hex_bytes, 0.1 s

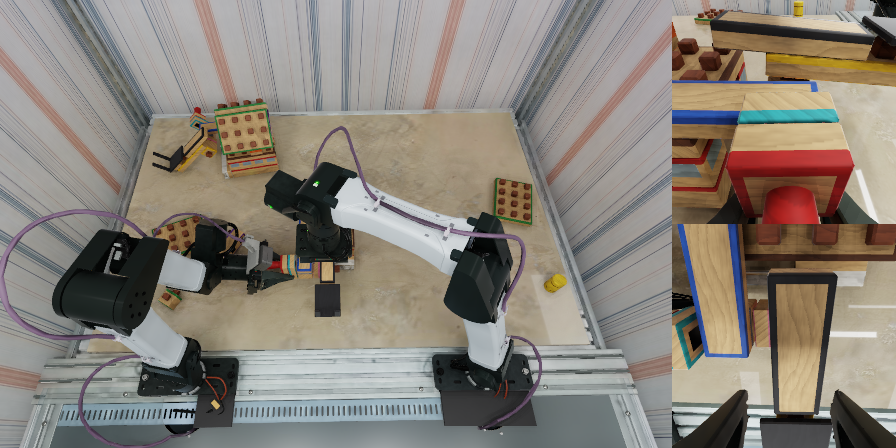R -29 696 314, -2 100 1, 100 2 2, 43. L -112 782 325, 97 24 4, 4 -1 -100, 31. Camera 845, -1 87 49, 100 1 0

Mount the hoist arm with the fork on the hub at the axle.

8317A578C86982580685C800800800800800800FFF
